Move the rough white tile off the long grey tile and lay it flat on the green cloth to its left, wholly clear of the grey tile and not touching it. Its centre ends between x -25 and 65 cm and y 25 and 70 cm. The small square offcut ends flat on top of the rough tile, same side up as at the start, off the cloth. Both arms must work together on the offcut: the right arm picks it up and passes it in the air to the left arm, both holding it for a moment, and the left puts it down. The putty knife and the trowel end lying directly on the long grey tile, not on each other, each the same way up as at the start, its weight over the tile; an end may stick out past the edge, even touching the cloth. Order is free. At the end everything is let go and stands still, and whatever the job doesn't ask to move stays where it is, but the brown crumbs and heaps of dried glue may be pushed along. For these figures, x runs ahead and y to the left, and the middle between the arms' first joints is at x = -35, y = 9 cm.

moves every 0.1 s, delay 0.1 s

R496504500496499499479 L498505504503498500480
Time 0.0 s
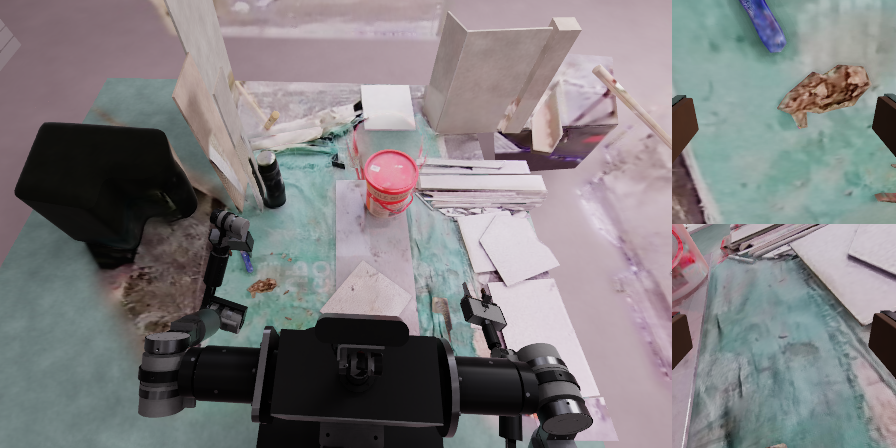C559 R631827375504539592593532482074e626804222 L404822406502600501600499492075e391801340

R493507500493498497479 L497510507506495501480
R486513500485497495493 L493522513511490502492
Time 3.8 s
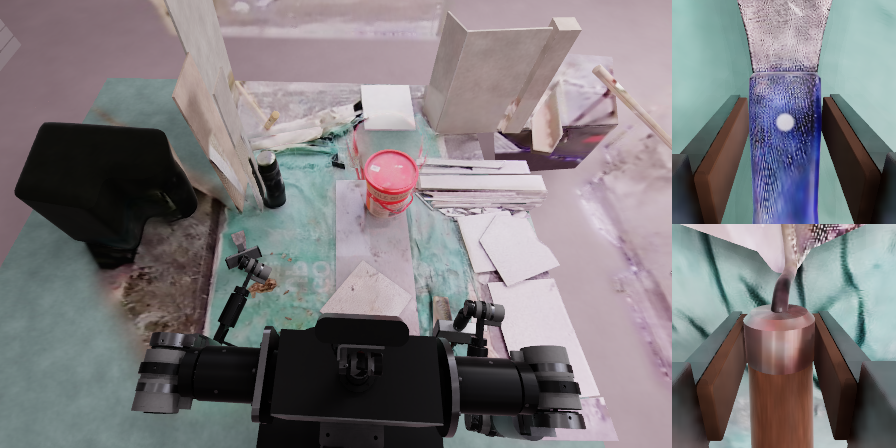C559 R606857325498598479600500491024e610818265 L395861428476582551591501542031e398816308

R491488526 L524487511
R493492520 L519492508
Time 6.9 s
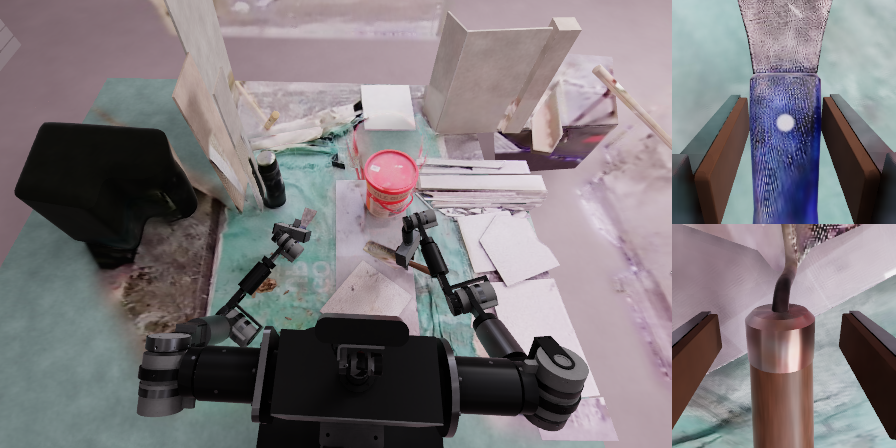C559 R580862414518598489553500585049e601787345 L459850451518582554595500468030e405804337

hold
hold
R500495500500500500525
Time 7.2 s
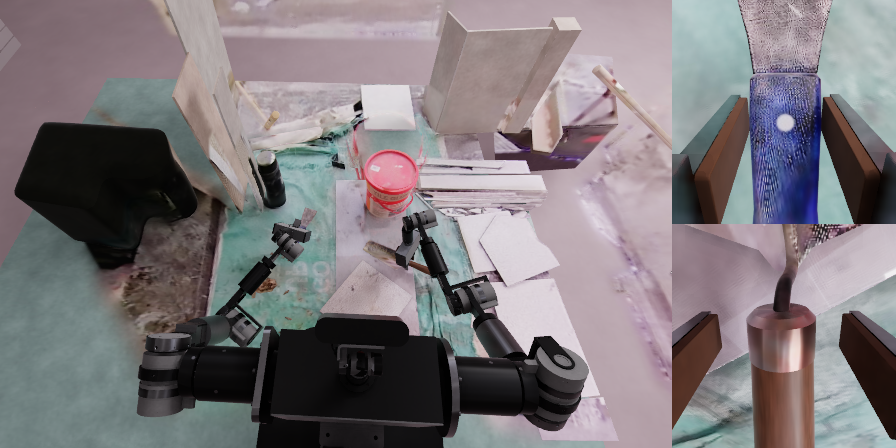C559 R580862414518598489553500585049e601787345 L459851451518582554595500468030e405804337

R500490500500500500525
R500478501500500500506
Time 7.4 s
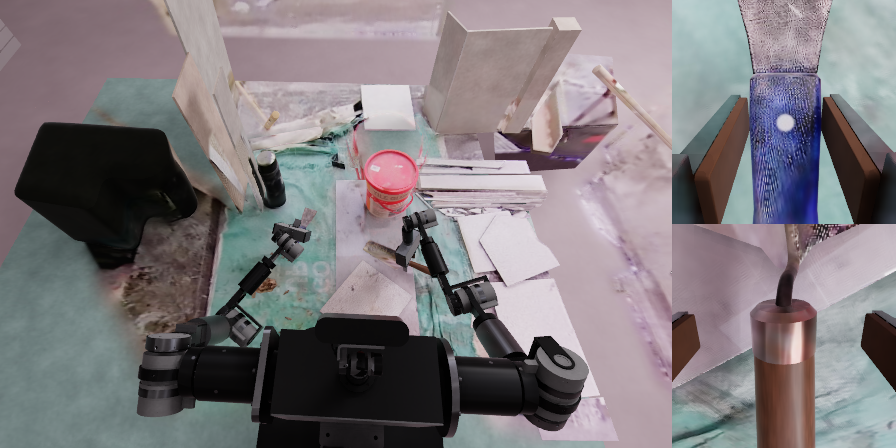C559 R580860413518598489553500585071e601787346 L459851451518582554595500468030e405804337

R500467501
R500466489501494502500
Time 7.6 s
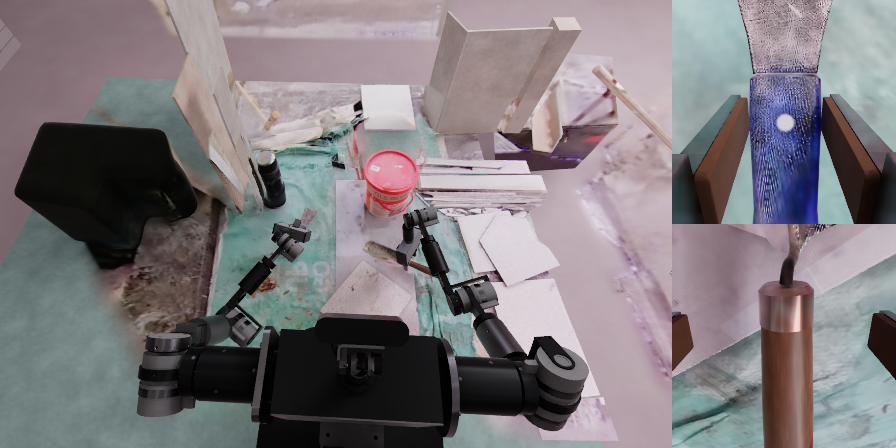C559 R580853413518598489553500585074e602787345 L459851451518582554595500468030e405804337

R500468476502488504500
R501488460502480507500
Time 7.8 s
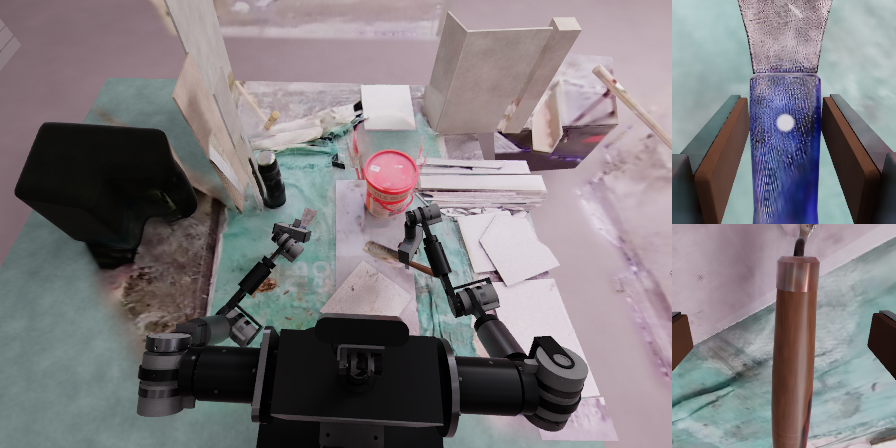C559 R579845408516598492545500589074e605792341 L459851451518582554595500468030e405804337

R501506449503473508500
R502523451502474507500
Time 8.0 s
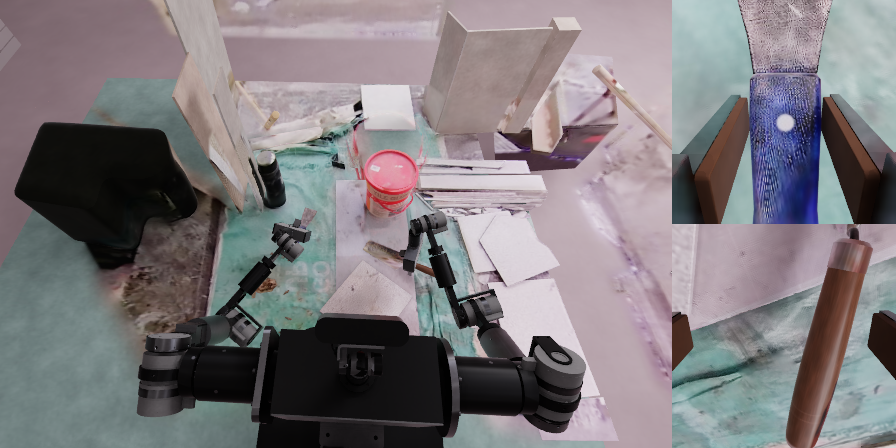C559 R579845397510599498525500597074e610800332 L459851451518582554595500468030e405804337

R502534456501476507500
R502532464500481506500
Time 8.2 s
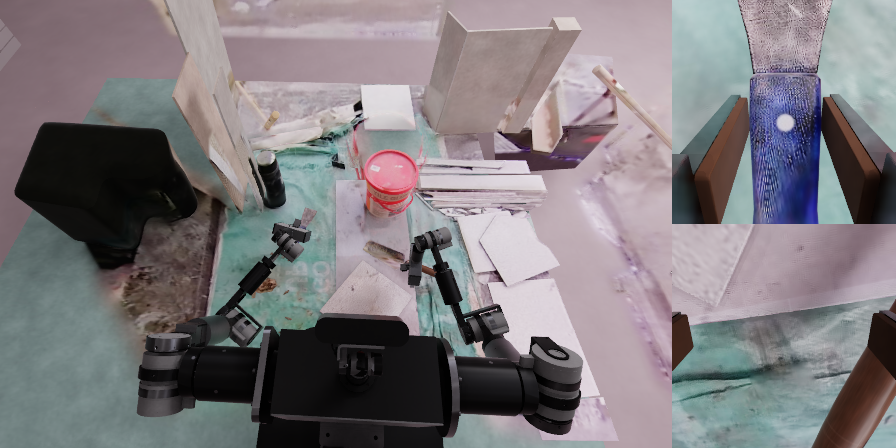C559 R578853388505600500505499600074e615807322 L459851451518582554595500468030e405804337

R502529472499485505500
R501519482500490503500
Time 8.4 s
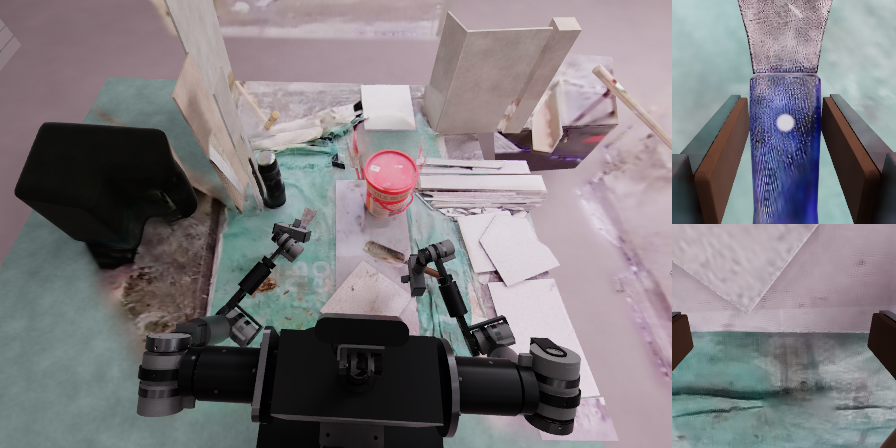C559 R578859382501600500493500600074e619810315 L459851451518582554595500468030e405804337

R501511489500495501500
R500505496
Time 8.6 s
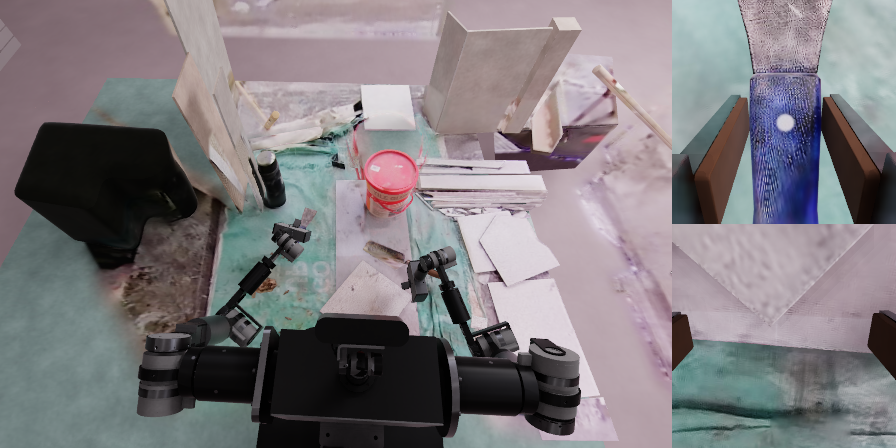C559 R578861380500600501490499600074e621812312 L459851451518582554595500468030e405804337

hold
hold
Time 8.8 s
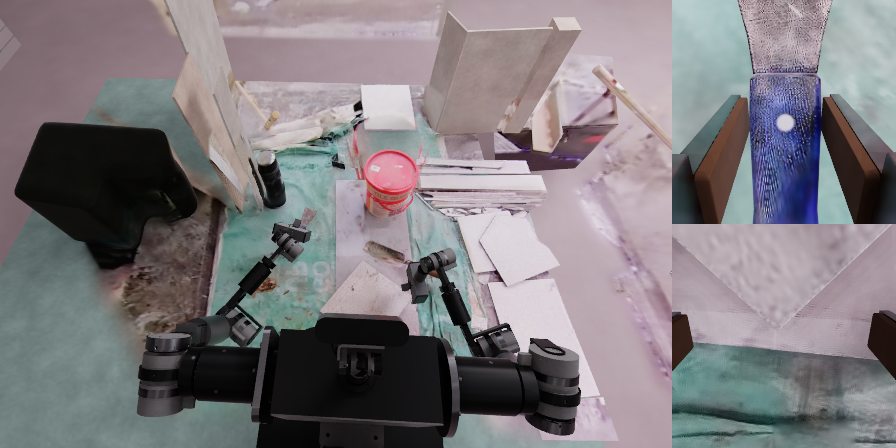C559 R578862379500600501489499599074e621812312 L459851451518582554595500468030e405804337

hold
R499506499
R498511498
